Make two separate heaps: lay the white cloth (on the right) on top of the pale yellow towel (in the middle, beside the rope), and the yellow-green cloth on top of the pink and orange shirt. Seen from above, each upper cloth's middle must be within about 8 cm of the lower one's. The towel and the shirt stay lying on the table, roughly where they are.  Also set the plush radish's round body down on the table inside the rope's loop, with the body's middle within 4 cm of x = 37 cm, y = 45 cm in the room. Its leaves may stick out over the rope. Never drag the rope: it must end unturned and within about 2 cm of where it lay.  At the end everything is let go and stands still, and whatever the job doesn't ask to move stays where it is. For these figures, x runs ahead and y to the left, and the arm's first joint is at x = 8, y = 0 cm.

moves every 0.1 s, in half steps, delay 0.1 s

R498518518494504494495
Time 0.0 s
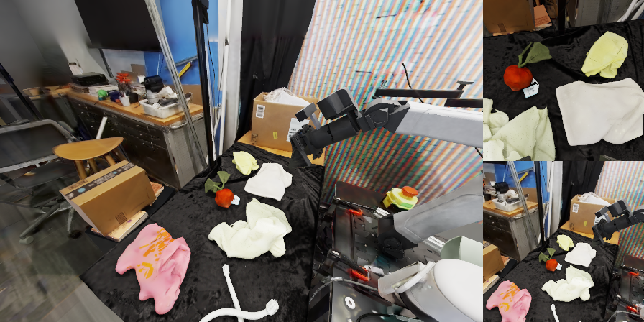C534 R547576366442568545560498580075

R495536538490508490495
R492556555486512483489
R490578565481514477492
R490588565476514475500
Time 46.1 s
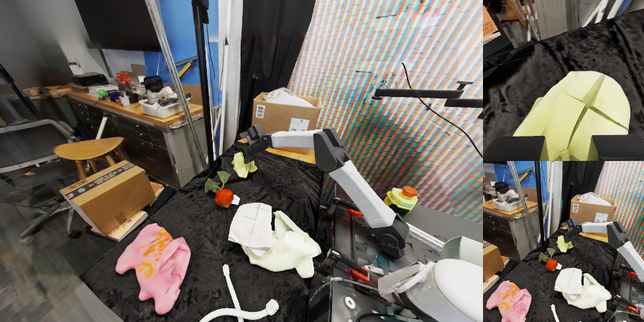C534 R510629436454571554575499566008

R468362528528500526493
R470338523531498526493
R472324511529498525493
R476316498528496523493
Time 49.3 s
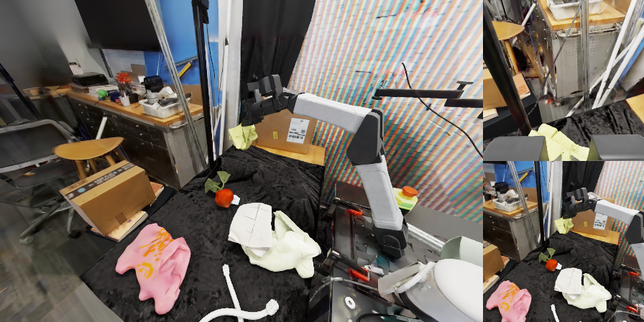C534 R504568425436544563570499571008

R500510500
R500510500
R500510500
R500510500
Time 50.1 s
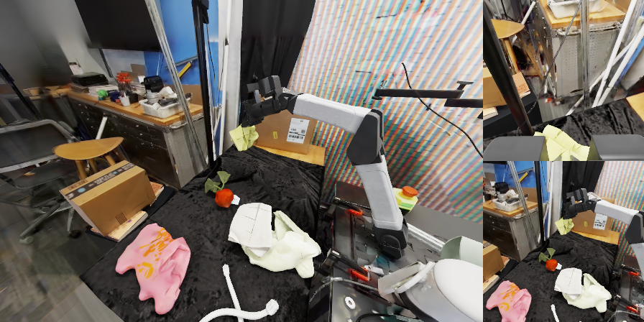C534 R504569425437545563570499571008

hold
hold
hold
hold
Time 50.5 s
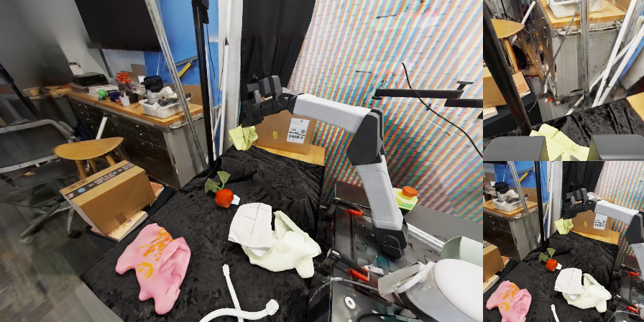C534 R504569425437545563570499571008

hold
hold
hold
hold
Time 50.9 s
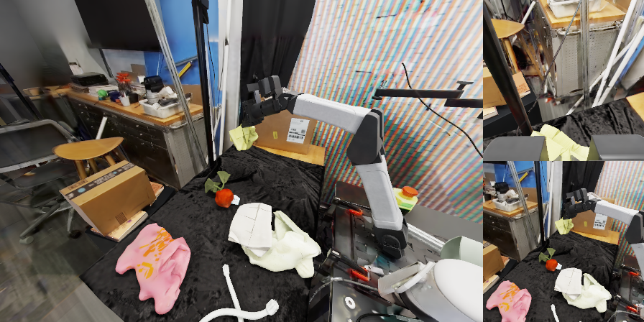C534 R504569425437545563570499571008

hold
hold
hold
hold
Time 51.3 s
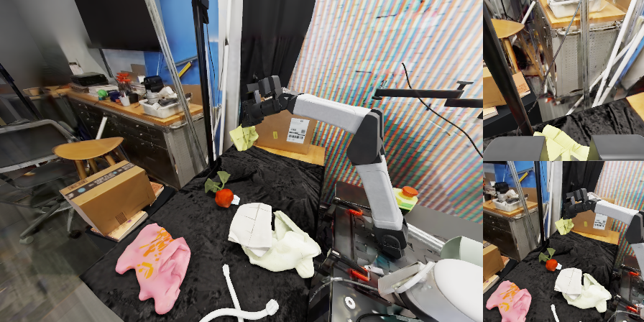C534 R504569425437545563570499571008

hold
hold
hold
hold
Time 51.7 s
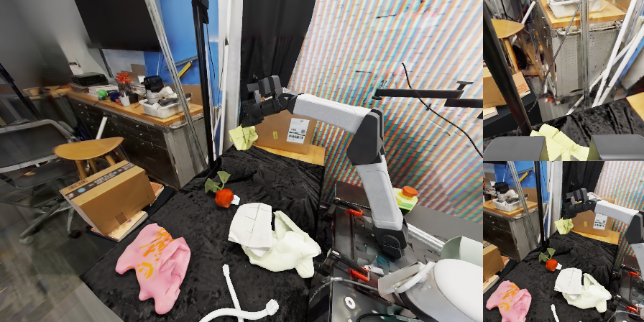C534 R504569425437545563570499571008

hold
hold
hold
hold
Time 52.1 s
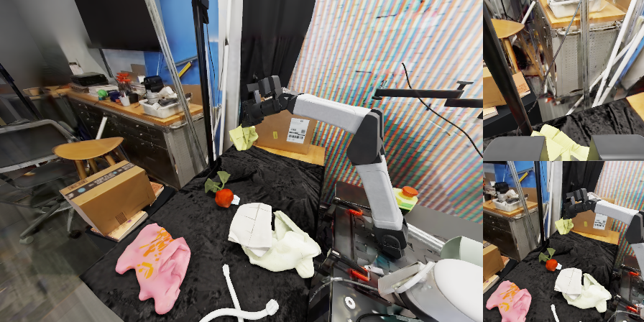C534 R504569425437545563570499571008

hold
hold
hold
hold
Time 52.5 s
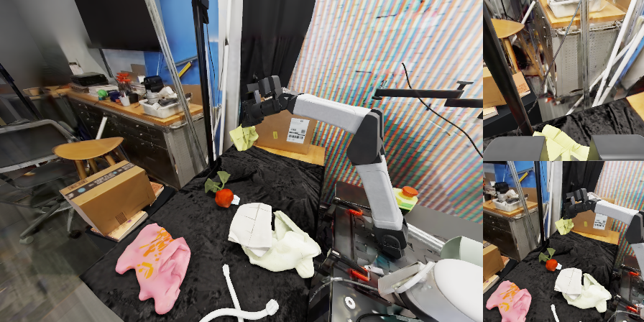C534 R504569425437545563570499571008

hold
hold
hold
hold
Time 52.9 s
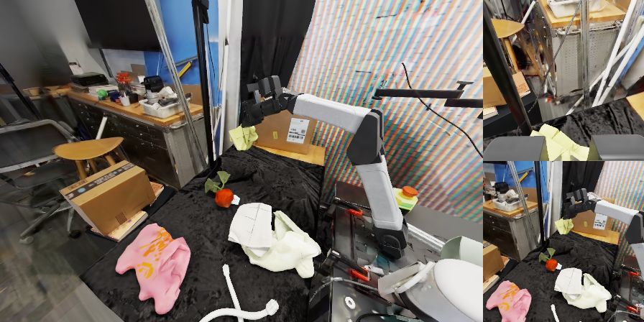C534 R504569425437545563570499571008

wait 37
R486502480503496500493
R474502458504492501493
R462502434504486504493
R451496414506482506493
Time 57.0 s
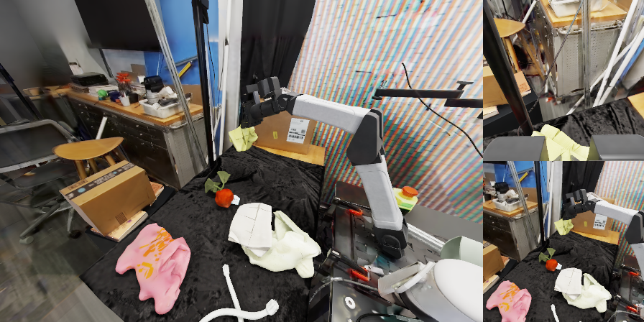C534 R502572423436546562569499572008

R450466404511480512493
R464430434517486517493
R469410439519488523493
R467410440521486524493
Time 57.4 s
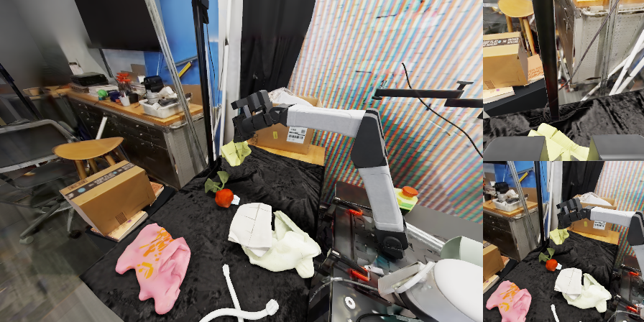C534 R494581410432551554562499579008

R463426424518484522493
R469440436514486517493
R465448429512484516493
R466450427512484516493
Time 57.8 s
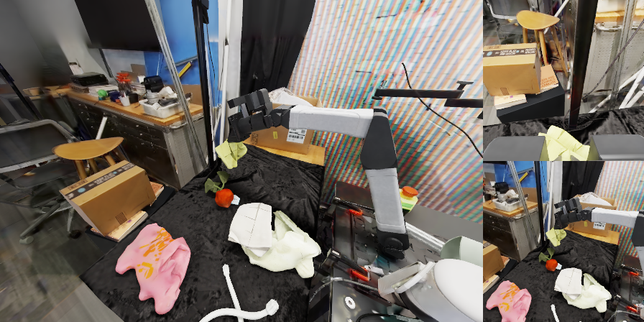C534 R488577401426545551556499583008

R463450419511484517493
R472444433511486517493
R470438432512486519493
R472438430514486520493
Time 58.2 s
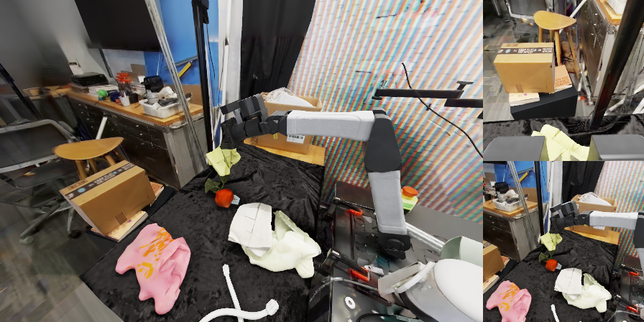C534 R482578391422544545550499587008

R468438420512484521493
R474440433511486520493
R472440430510486519493
R472442430510486519493
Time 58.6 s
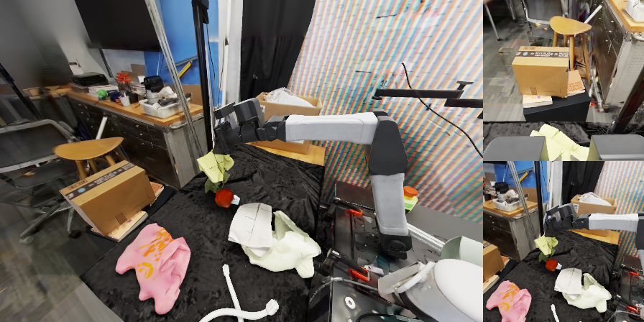C534 R476578382418541540543499590008

R466446422511484520493
R474448433510486519493
R473454429508486517493
R472456430508486517493
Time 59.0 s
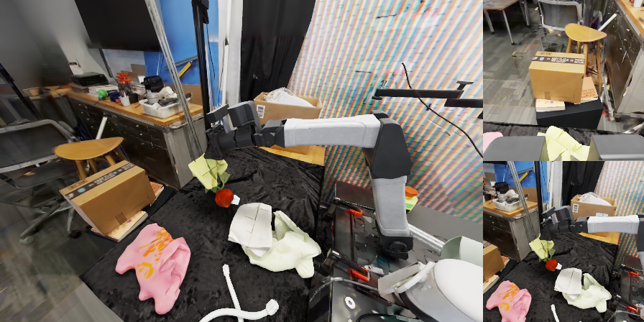C534 R470576371413537534536499593008

R466458422508484517493
R474464436507486516493
R470470434505486514493
R466476433505486514493
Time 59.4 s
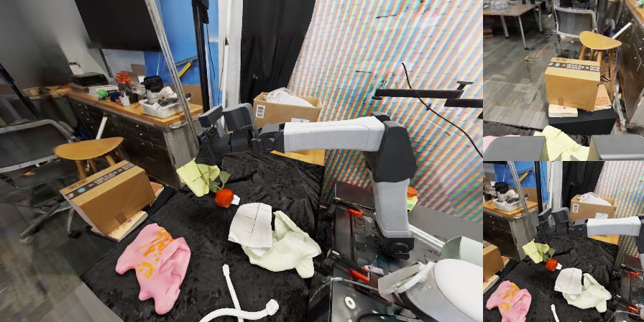C534 R465574361410533528529499596008

R458480424505484514493
R463482436504486513493
R457486433504486513493
R455484435505486514493
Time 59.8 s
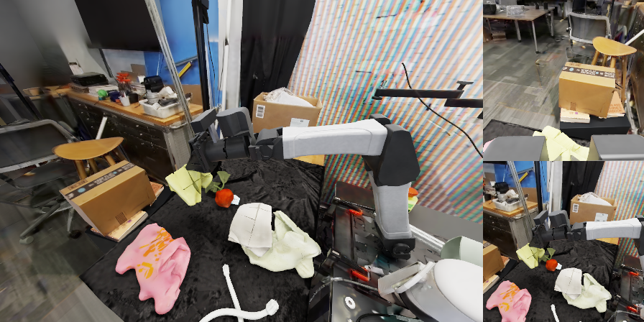C534 R460574350407530521522499598008

R446478427505486517493
R456474440504488516493
R456472434504488516493
R455472433504488516493
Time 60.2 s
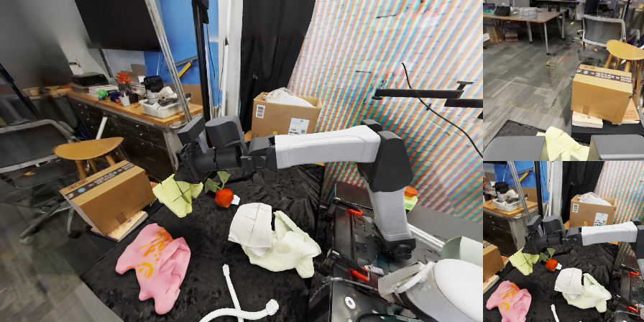C534 R454575340405528515515499599008

R449474424505486517493
R460478438504488516493
R462486434504488513493
R457488436504488513493
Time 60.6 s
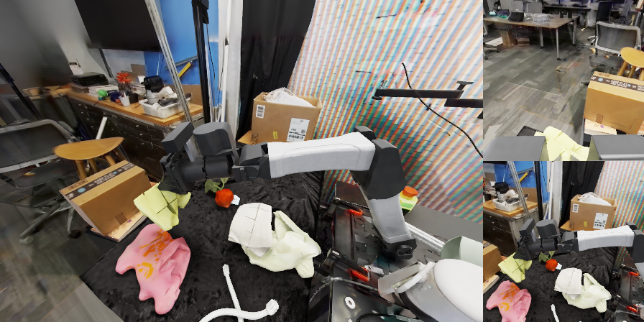C534 R448575329403525509509499600008

R449486427503486514493
R462486440503488511493
R469508441503490506493
R471528447501492501493
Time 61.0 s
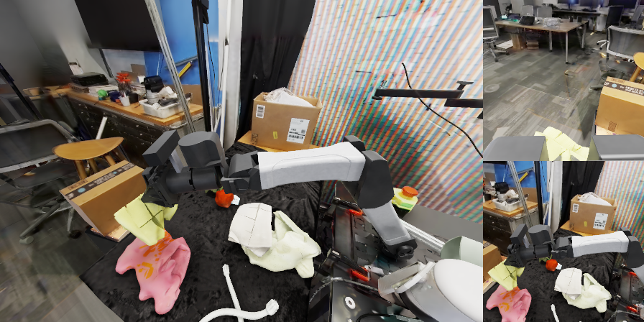C534 R442575321403522504504499600008

R470540451501492499493
R477566459503492492493
R486580469502494487493
R495576480503496486493
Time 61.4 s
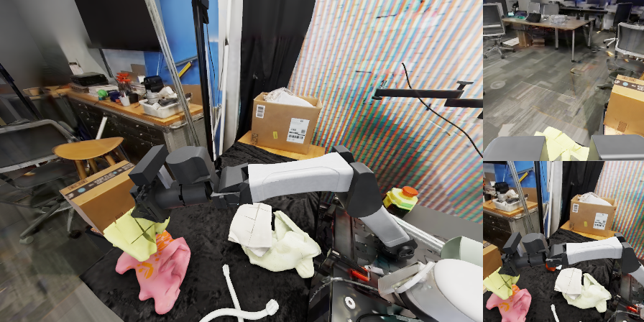C534 R437581314403523500500499600008

R499572487503498486493
R500564489503498486493
R500558489502498487493
R500552489503498489493
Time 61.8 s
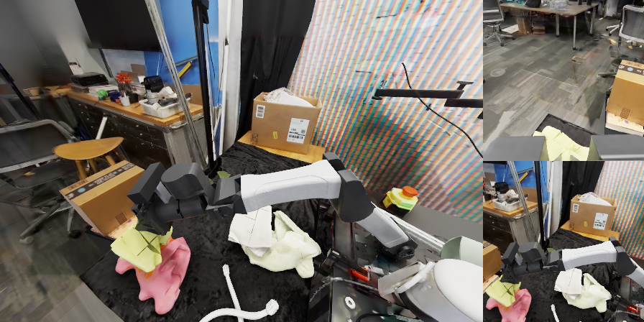C534 R437594313405531499499499600008

R502542487502496490493
R502536487503496492493
R502532487503498492493
R503534489503498492493
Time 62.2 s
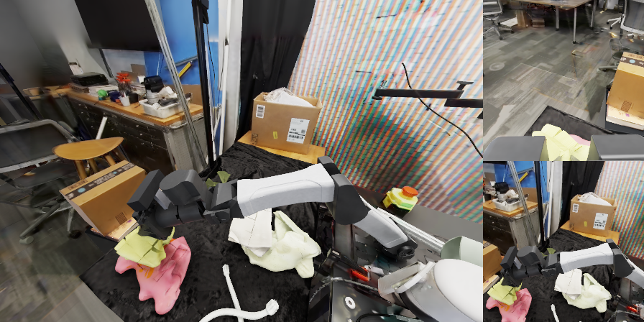C534 R436599313406534499499499600008

R504538487502498490493
R507544487503496489493
R507546487502496487493
R507546487502498487493
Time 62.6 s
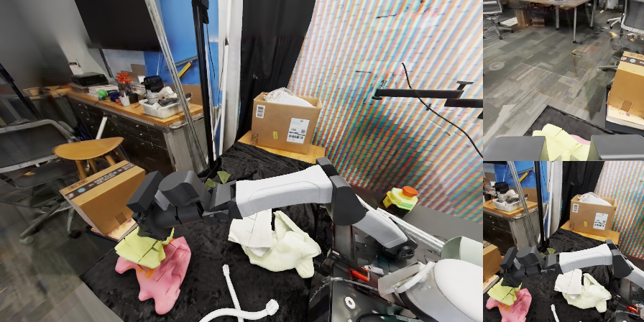C534 R436600313406534499499499600008

R507542487503498489493
R507532487503498492493
R507522487502496493493
R507520487502496493493
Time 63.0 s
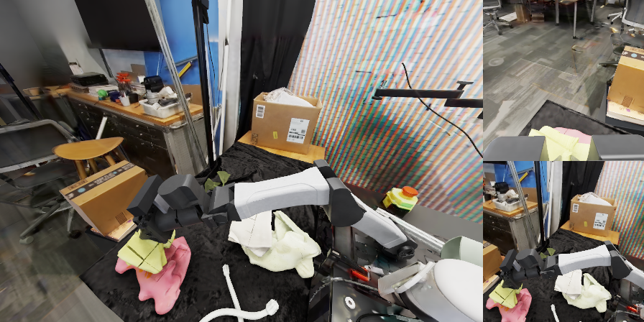C534 R436603313407537499499499600008

R507520487502498493493
R506520489503498494493
R504518490503498494493
R504518496
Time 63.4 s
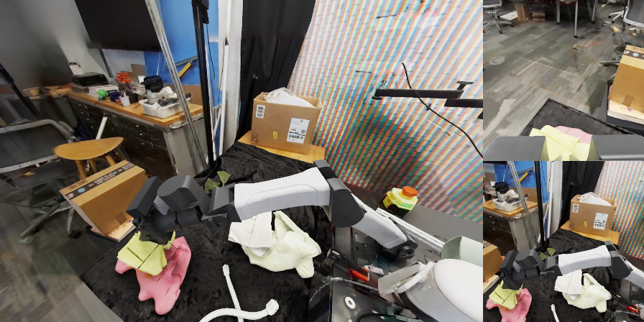C534 R436604312407537499498499600008

R504516501
R503514503
R503512503
R503510503
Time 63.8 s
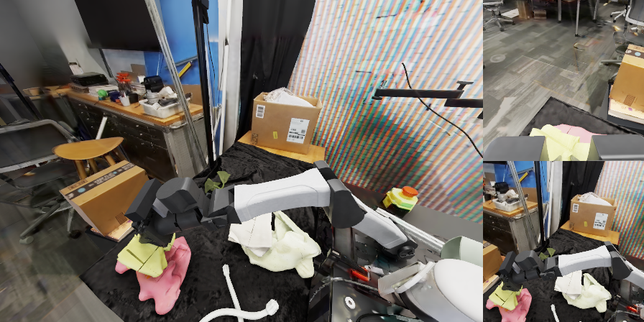C534 R436605311408538498497498600008

R503508503
R503508503
R503508503
R503506503
R503506503
R501506504
R501506504
R501506504
R500506503
R500504503
R501504501
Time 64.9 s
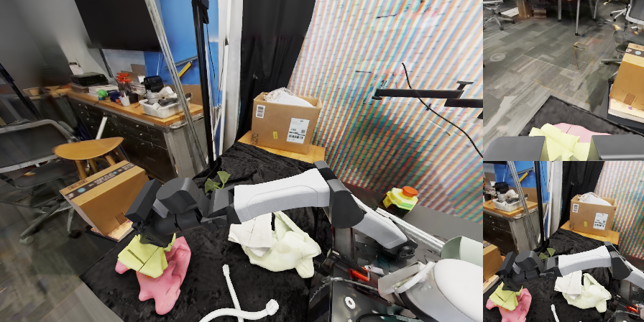C534 R437605311408539498497498600008

hold
hold
hold
R501512501500500497493
R501522501
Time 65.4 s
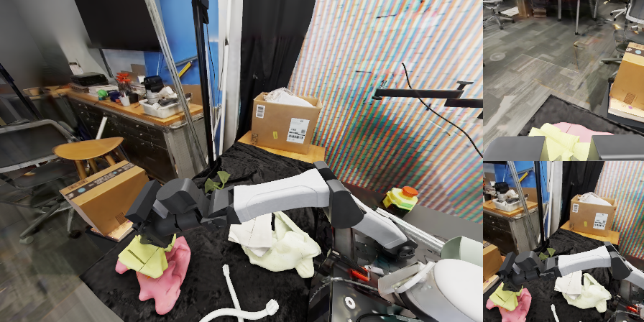C534 R437606311408539498497498600008

R501528501500500494493
R500528500
R500532500499500493493
R500528500500500494493
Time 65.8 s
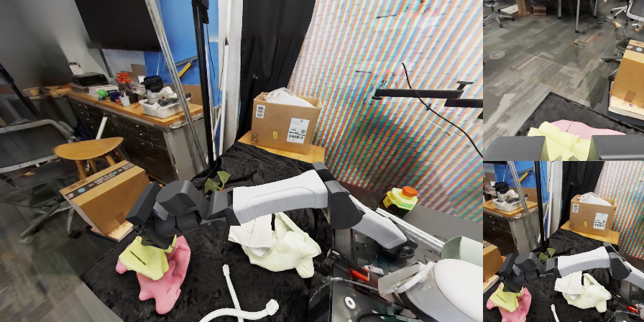C534 R437608311409540498497498600008

R500524500
R501522499500500494493
R501522499500500494493
R501520499500500494530
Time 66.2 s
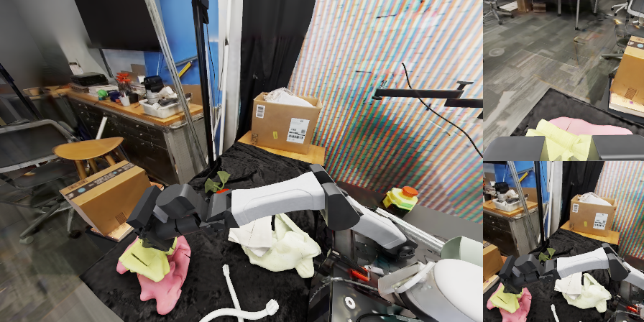C534 R437610311409541498497498600008

R503518500500500494530
R503518500500500494526
R503516500500500494505
R500510500
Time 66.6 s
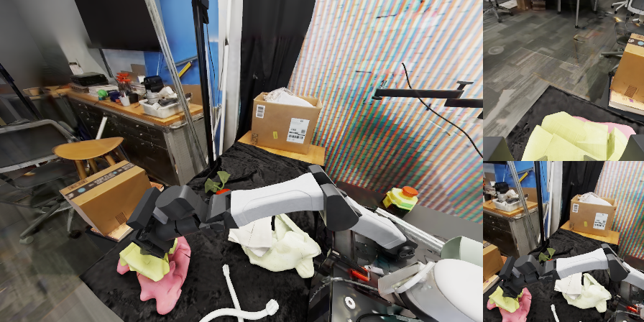C534 R437612311410543499497498600039

hold
hold
hold
hold
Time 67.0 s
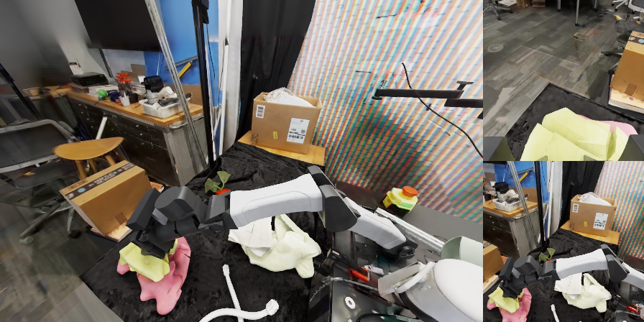C534 R437613311410544499497498600038

hold
hold
hold
hold
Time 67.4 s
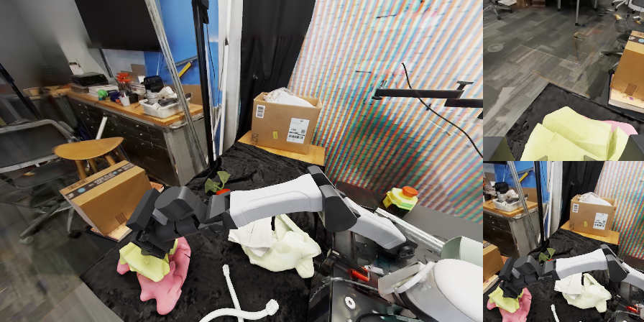C534 R437613311410544499497498600038

hold
R500476500499500504500
R501452499498500507500
R510418510493504507500
R522384520487508510500
R540380539477516505500
R529366539480516514500
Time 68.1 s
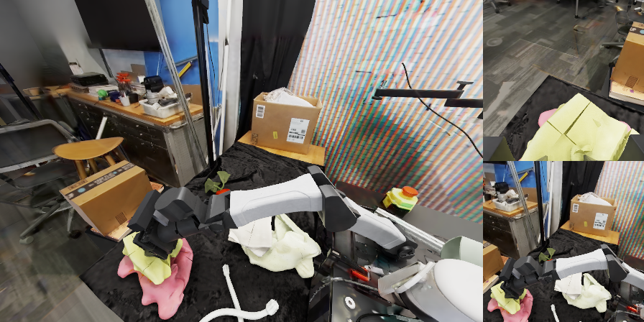C534 R440616312413549499499500600038

R512358530485512522500
R515358538480516525500
R514374526483514522500
R529380542476520518506
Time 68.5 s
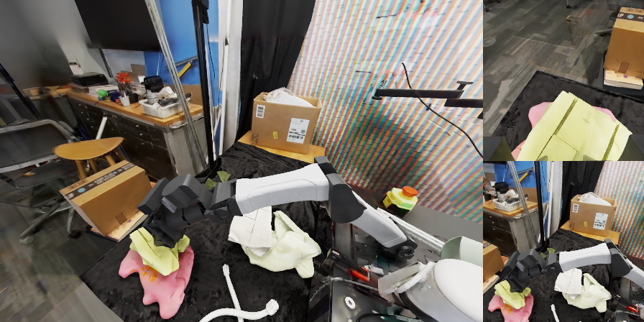C534 R445612317415553502507507600038

R534376559471526519506
R527376549476522521500
R529372556474526522500
R531372556471528522500
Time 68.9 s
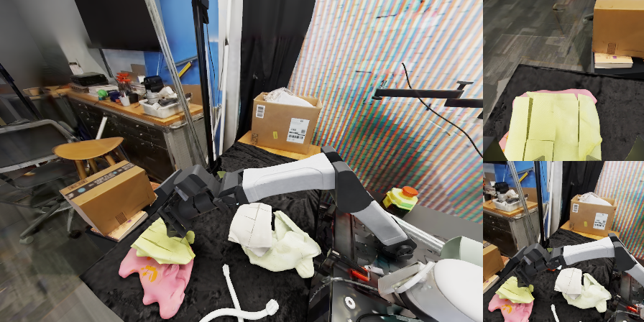C534 R451612325419558507520516597045

R544380557466532519505
R548384565464536518505
R548388567464538518506
R548394567466538519500
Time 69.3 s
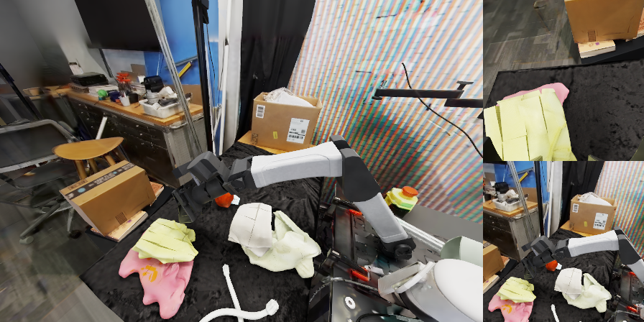C534 R459610335424563512538528588050

R548402562466538519500
R547406557467538521500
R544410557467538521500
R544412557468540522500
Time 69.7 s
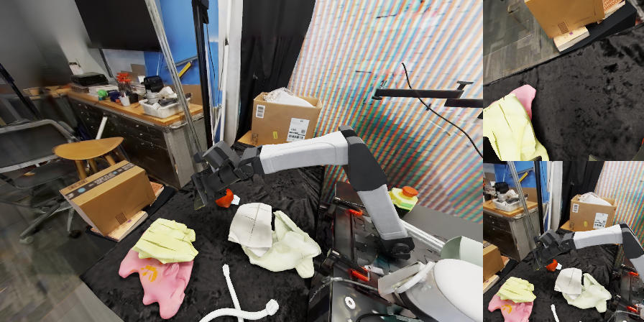C534 R469610347430570518557539573051

R543414559471540522500
R543416559473542524500
R540420559475542524500
R538422560475542524500
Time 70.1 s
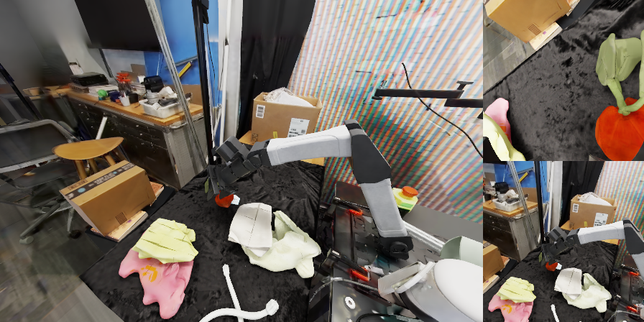C534 R479613357438575521573546551051

R536426560477542525500
R531426556480540525500
R520424541487532527500
R515426536491528525500
